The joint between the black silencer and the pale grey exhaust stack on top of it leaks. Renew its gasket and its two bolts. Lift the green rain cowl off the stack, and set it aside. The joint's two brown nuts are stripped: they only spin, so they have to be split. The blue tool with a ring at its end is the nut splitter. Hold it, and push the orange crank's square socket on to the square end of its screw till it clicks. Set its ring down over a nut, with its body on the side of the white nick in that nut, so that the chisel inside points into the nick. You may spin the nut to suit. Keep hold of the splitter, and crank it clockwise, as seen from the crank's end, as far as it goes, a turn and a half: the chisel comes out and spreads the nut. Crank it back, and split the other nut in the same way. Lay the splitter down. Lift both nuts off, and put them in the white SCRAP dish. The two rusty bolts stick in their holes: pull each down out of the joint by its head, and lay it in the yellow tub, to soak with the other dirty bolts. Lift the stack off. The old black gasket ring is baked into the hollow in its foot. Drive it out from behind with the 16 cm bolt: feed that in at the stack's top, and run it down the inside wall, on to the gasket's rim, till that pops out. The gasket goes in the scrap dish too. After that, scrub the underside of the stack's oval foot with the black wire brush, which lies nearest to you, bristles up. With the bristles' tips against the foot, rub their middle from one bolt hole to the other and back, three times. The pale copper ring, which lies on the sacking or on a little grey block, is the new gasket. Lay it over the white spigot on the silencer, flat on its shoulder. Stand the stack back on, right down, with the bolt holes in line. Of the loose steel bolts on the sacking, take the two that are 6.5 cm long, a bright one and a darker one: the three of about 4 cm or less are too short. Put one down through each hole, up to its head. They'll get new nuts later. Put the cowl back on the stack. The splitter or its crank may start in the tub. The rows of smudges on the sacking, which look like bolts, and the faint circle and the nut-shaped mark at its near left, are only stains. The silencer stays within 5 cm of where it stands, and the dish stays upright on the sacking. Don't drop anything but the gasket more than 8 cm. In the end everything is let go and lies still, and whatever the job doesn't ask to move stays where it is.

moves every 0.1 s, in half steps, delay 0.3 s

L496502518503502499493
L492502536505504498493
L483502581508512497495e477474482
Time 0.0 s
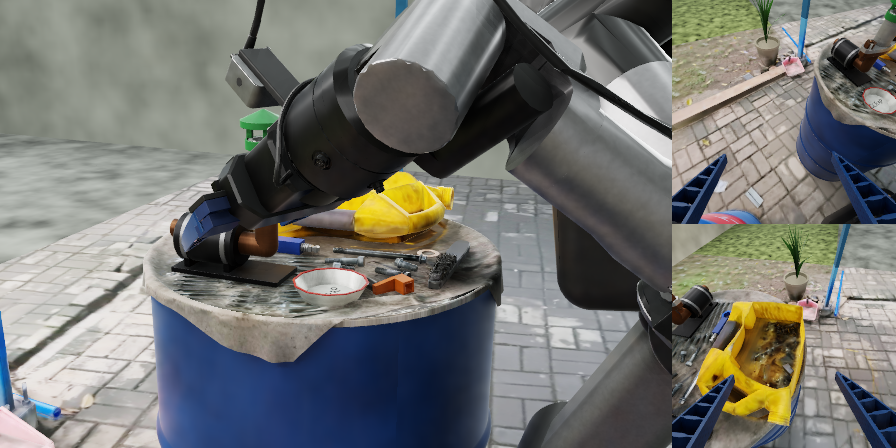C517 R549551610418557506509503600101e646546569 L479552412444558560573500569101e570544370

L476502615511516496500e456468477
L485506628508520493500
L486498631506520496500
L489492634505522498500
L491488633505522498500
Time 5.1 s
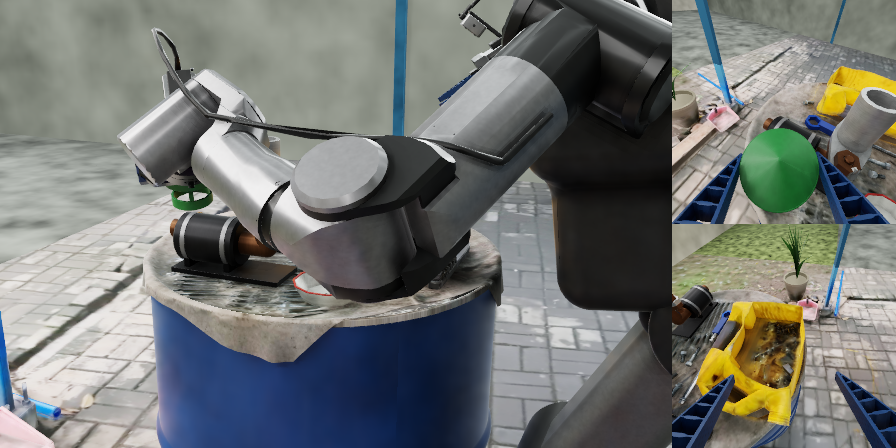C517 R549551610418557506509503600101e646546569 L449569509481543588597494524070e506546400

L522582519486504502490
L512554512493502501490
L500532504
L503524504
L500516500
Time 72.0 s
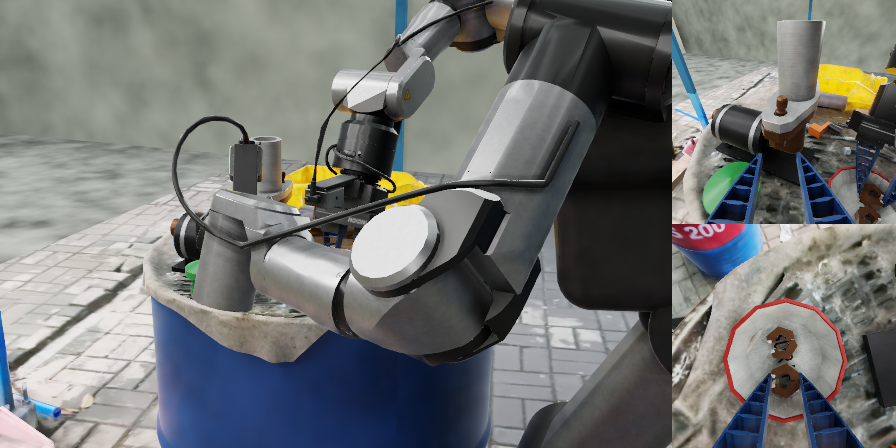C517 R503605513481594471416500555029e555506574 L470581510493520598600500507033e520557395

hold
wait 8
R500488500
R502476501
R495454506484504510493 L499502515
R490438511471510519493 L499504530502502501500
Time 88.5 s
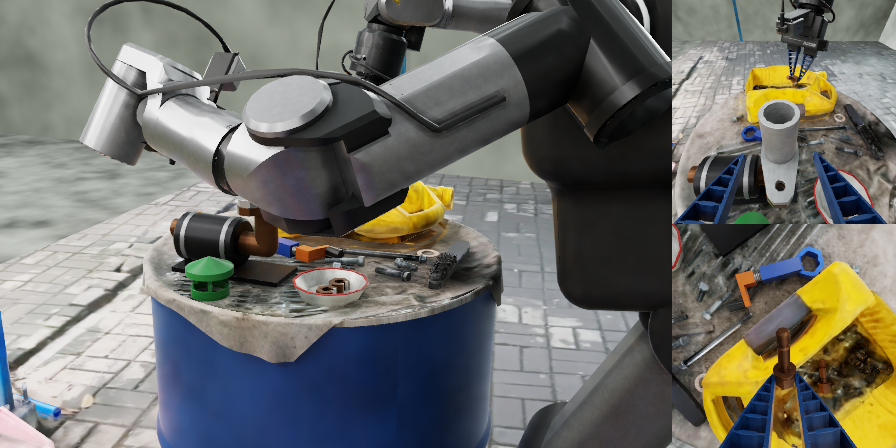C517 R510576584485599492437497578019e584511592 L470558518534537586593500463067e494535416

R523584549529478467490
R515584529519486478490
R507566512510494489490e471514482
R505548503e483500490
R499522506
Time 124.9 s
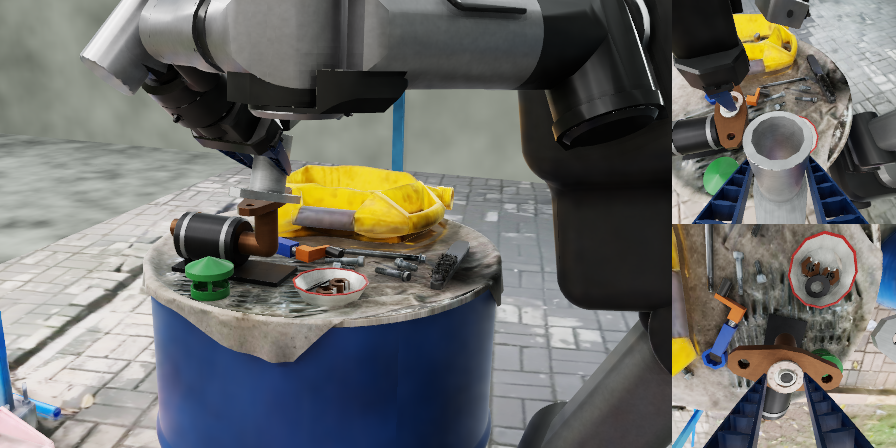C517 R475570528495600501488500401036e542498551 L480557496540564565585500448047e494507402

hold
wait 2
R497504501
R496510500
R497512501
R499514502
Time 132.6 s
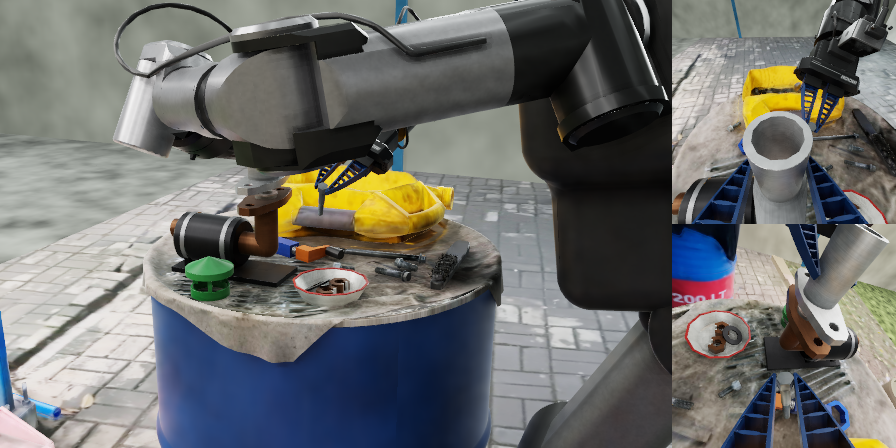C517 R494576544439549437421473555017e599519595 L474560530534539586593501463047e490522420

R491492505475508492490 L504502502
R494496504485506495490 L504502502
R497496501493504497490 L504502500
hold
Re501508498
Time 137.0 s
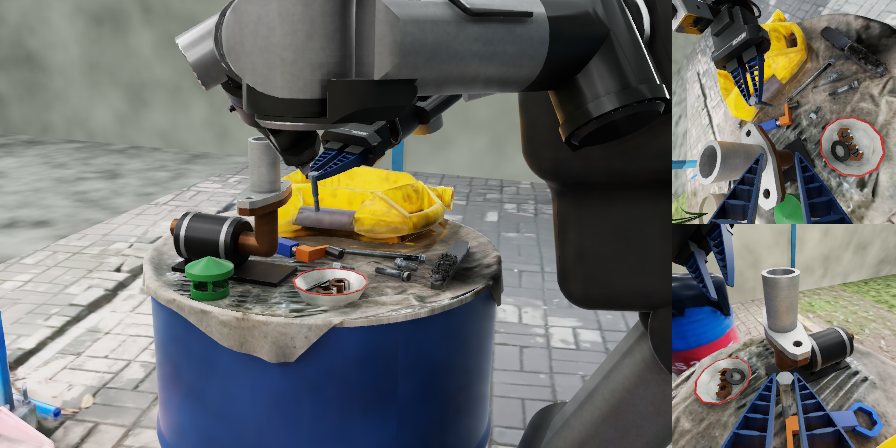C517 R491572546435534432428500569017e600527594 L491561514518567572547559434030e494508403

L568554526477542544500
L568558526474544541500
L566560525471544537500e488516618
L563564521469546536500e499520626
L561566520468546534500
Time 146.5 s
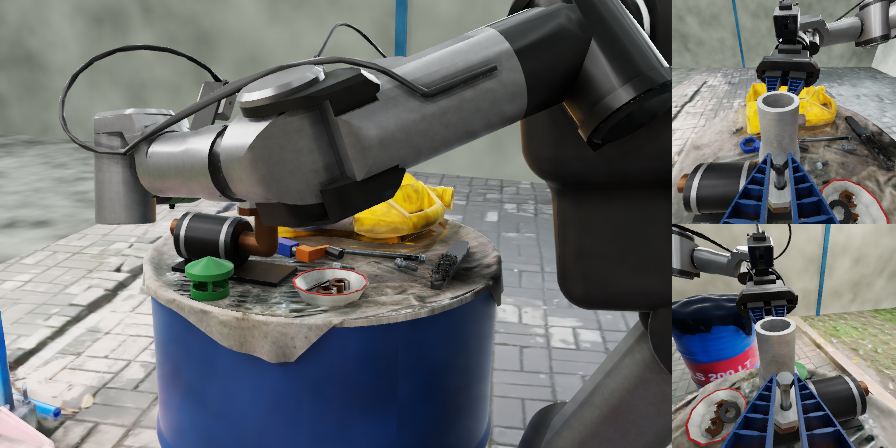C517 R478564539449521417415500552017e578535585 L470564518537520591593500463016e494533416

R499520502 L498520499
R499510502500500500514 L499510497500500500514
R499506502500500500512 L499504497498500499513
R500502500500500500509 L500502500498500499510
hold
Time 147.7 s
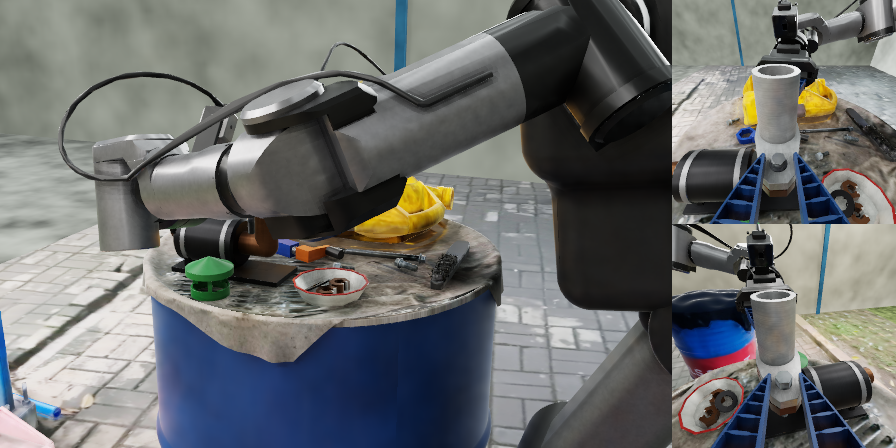C517 R479571540449521417415500553028e577537584 L470570516537521590593499462027e495534414

R520480536 L475548473466456506531
R513488524 L483568476465452503519e523464429
R507490517 L478574476468450502507e513458455
R504494506 L482562482475460501500
R501498503 L485548486479470501500
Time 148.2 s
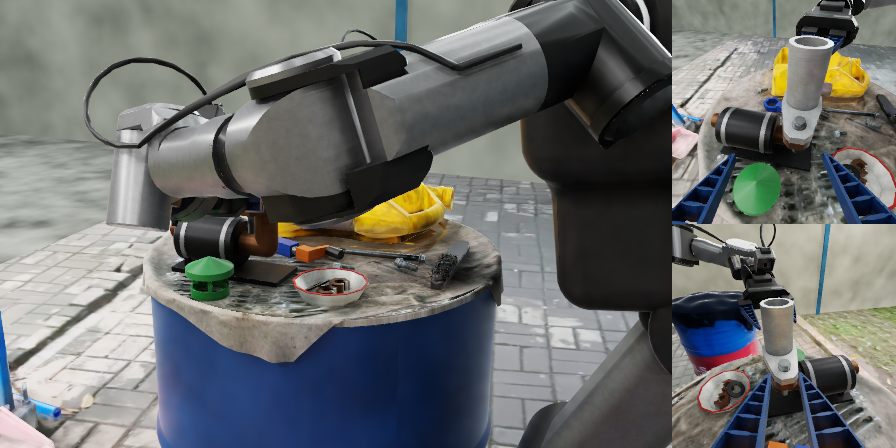C517 R485565549449521417415500552028e581534587 L461577507506543590600498495090e497526400

L486530491488480503500
L492520494491488505500
L496508498495494502500
hold
hold
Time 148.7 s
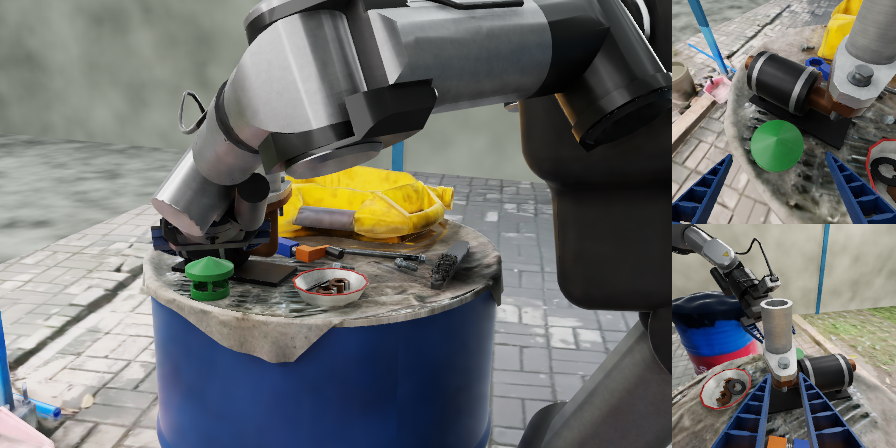C517 R485565550449521417415500552028e582533587 L456589504481557580597500523091e497516397

hold
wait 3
L497506505
L497514512
L495532529
L493546539
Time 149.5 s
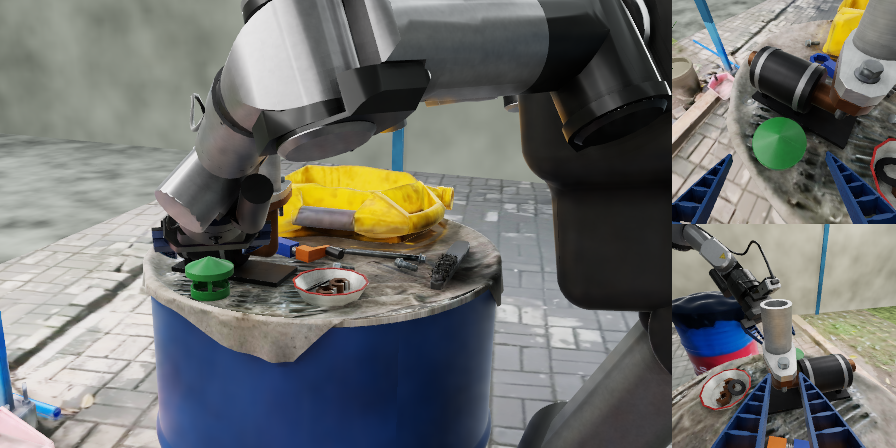C517 R485565550449521417415500552028e582533587 L456589504481558580597500523091e495515400

L496542536
L496532527e497536525
L496520518e500528513
L501514512
L500506504501500498460
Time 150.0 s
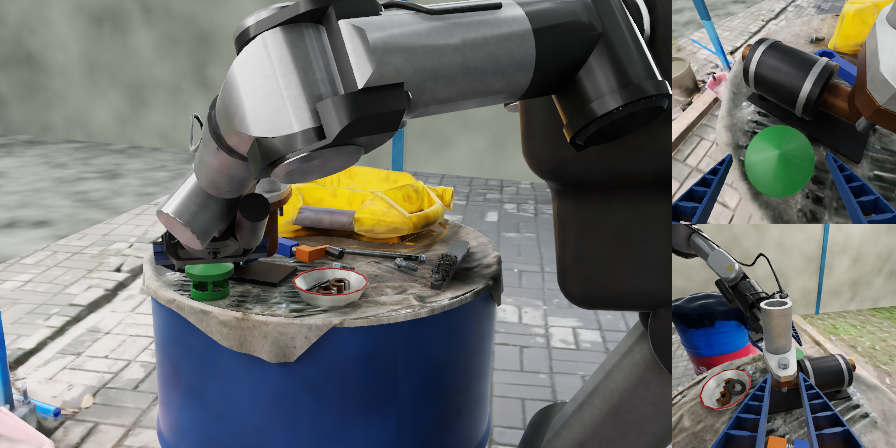C517 R485565550449521417415500552028e582533587 L454597512481557580597501523091e493521406

L502504501501502498460
L502504501501500498460
L502504501500500500460e498494504
L503504499500500500460
L504504497500500500460
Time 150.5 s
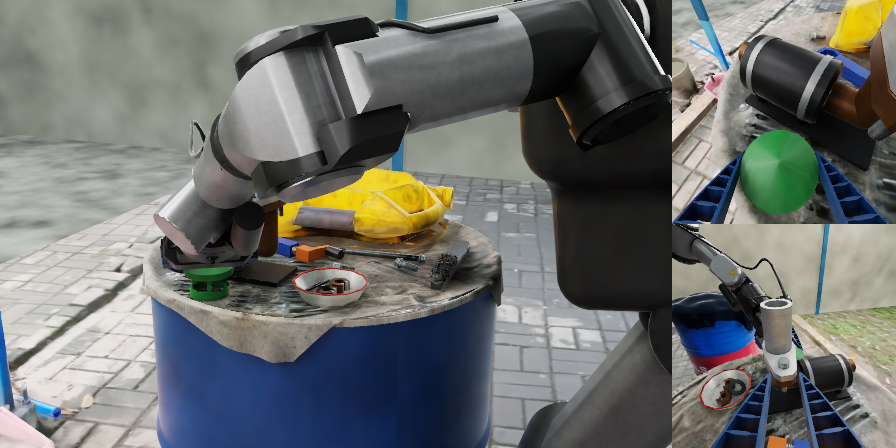C517 R485565550449521417415500552028e582533587 L454598513481557580597500522070e494524407

L503492499
L501482498
L490444502496512505490
L482410505493522510490
L470382512491532518490
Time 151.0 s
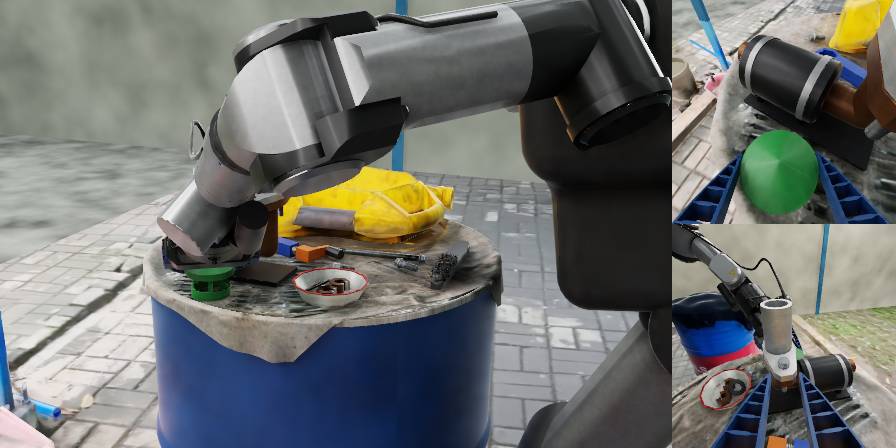C517 R485565550449521417415500552028e582533587 L454597513482557580597500522070e493521408

L471378515487542523490
L482372523487542523490
L500372529488540521490
L524378534490536517490
L535382537490530515490e495456547
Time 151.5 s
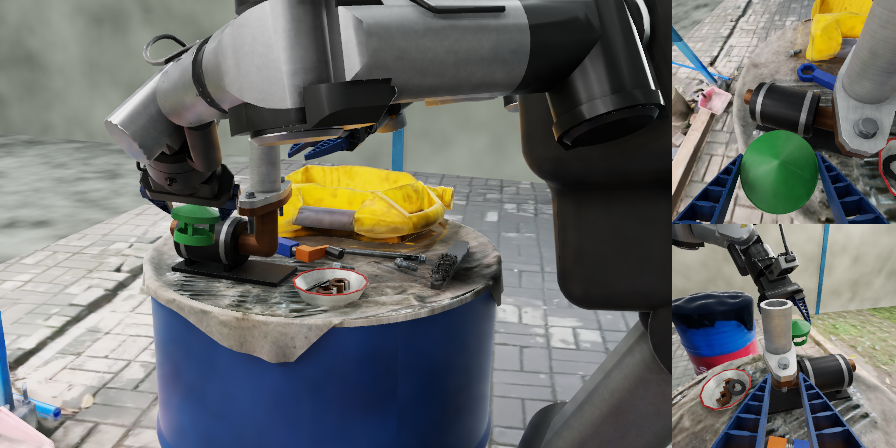C517 R485565550449521417415500552028e582533587 L450571514498565576598515490070e491511411

L558398541489520508490e499460539
L571404547492512503490
L583428549497496492490
L587444551500478482490
L561480536503466475490
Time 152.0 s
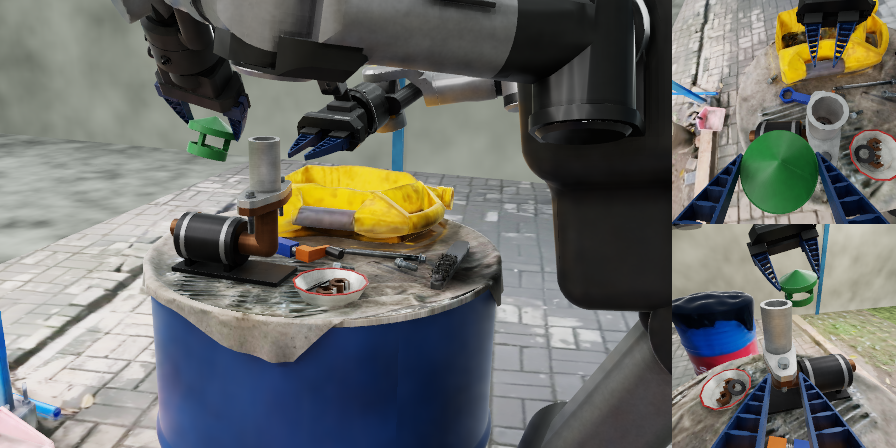C517 R485565550449521417415500552028e582533587 L462544523508573567592521466070e490499420

L530500525509458471490
L509522509505470480490
L504526502502488492490
L500522500e495520496
L499516497e496518498
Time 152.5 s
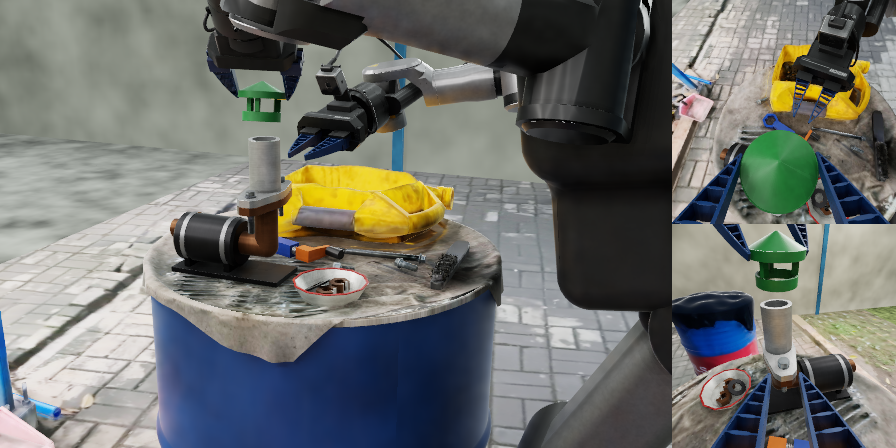C517 R485565550449521417415500552028e582533587 L474539532503569572600502495070e491493420

L504506502
L504502502
hold
hold
L503504504
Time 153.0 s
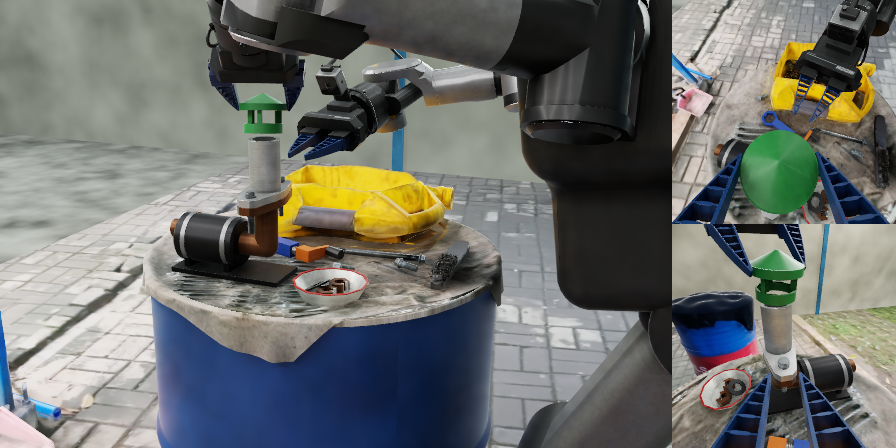C517 R485565550449521417415500552028e582533587 L474542531502569572600500497070e491495420

L502506505498502499490
L502510505
L501510503
L500510500
L501510498
L502508496504500502490
L501506494508500502490
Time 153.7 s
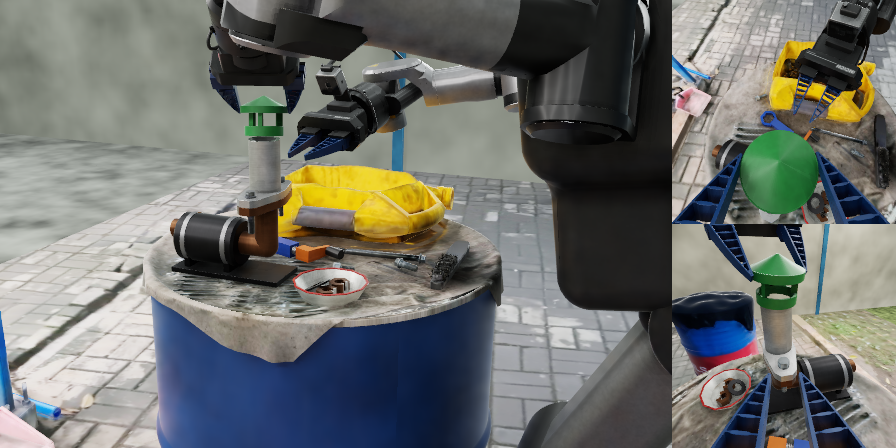C517 R485565550449521417415500552028e582533587 L474544532503570572600500496070e491496420

L498510490513500500490
L499510493517500497490
L499514493515498496490
L498514495514498498490
L500508496509500500490
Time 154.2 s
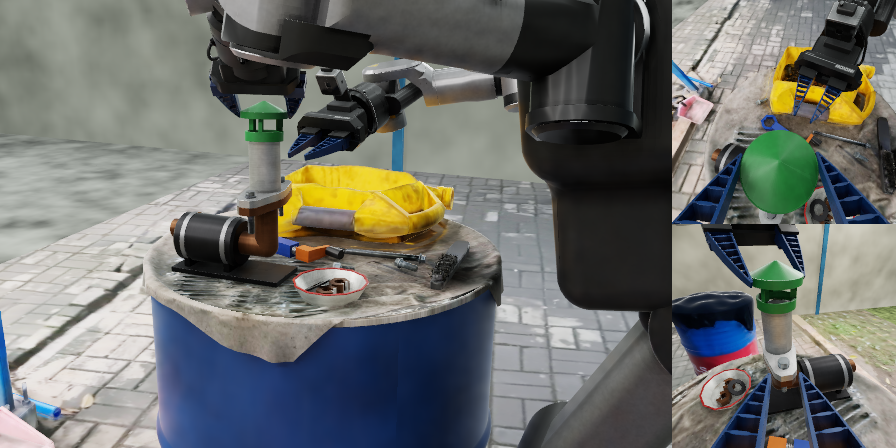C517 R485565550449521417415500552028e582533587 L474545531503563578600501496070e491499416

L501504498
hold
hold
hold
L500500500500500500517
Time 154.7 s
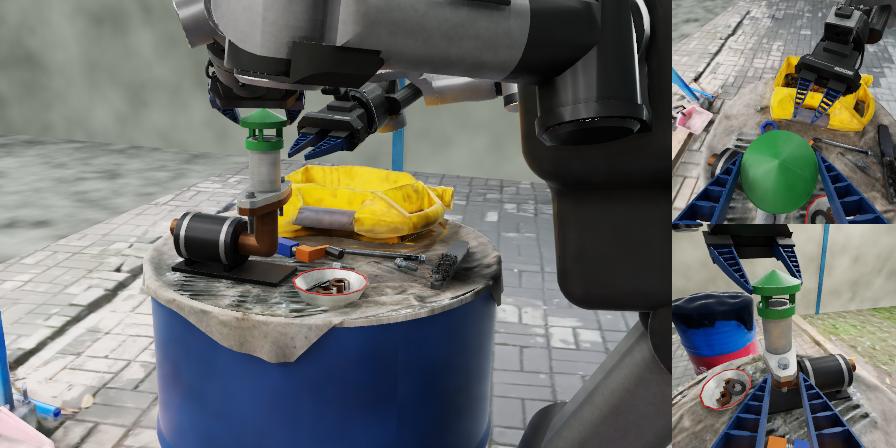C517 R485565550449521417415500552028e582533587 L474547531503558582600501497070e491502411

L500500500500500500517
L500500500500500500514
hold
hold
hold
hold
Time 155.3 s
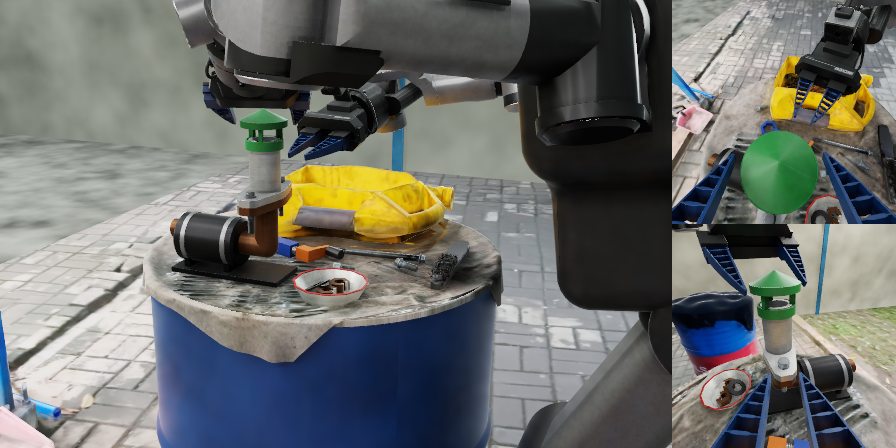C517 R485565550449521417415500552028e582533587 L474547531502558582600501497085e492502411

L500492491
L500484482
L498466462
L497452445
L496454449
L498464459
L500478473
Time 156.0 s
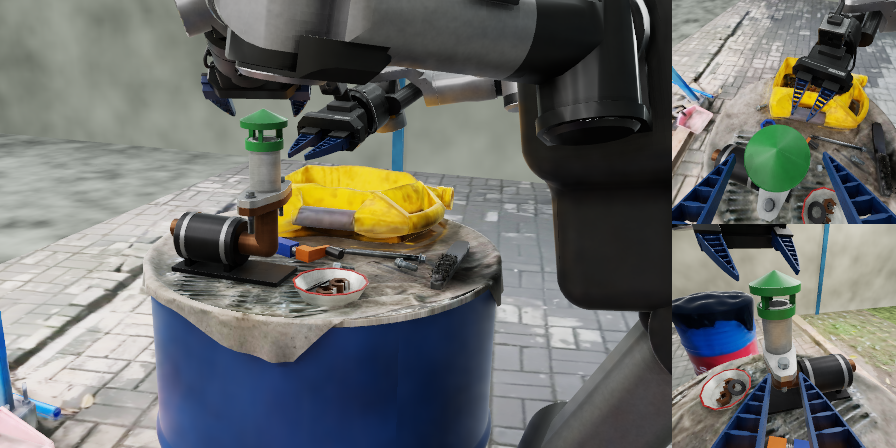C517 R485565550449521417415500552028e582533587 L474540524503558582600500496085e493500407

L497486483
L500496491
hold
hold
hold
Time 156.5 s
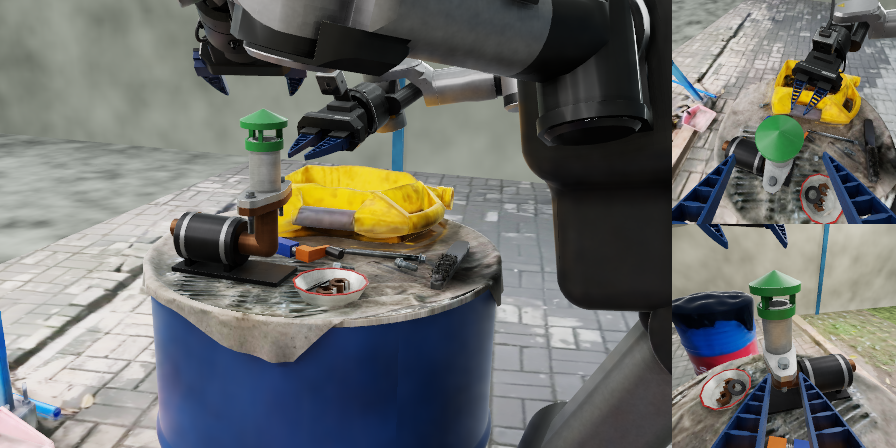C517 R485565550449521417415500552028e582533587 L474534518502557582600501497085e496497401

hold
hold
hold
hold
hold
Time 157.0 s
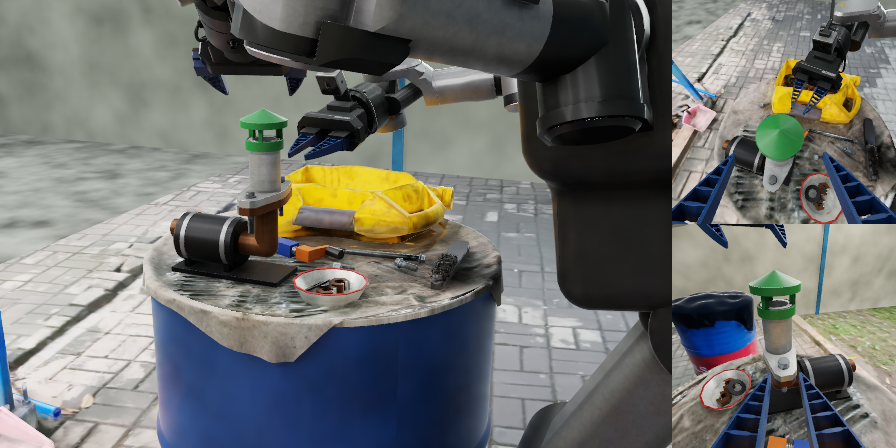C517 R485565550449521417415500552028e582533587 L474535517502558582600501497085e496497400

hold
hold
hold
hold
hold
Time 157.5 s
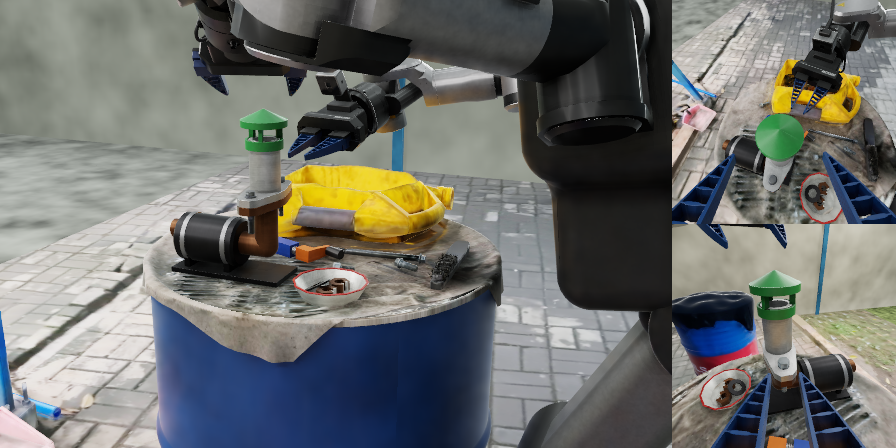C517 R485565550449521417415500552028e582533587 L474535517502558582600501497085e496497400

hold
hold
hold
hold
hold
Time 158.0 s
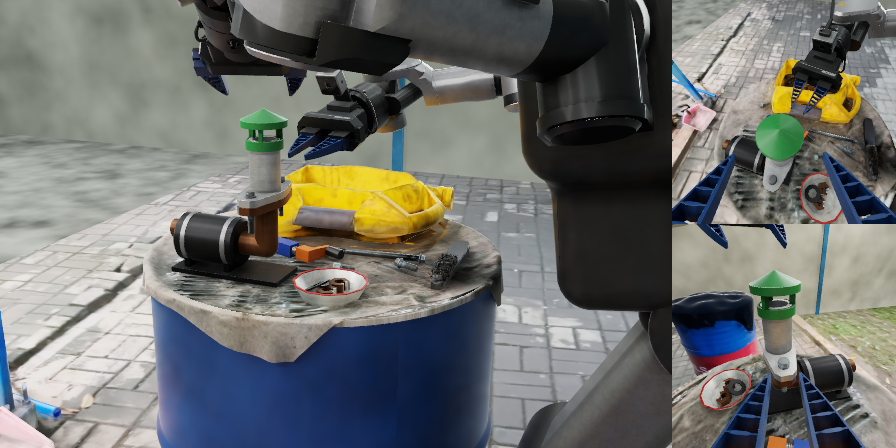C517 R485565550449521417415500552028e582533587 L474535517502558582600501497085e496497400

done
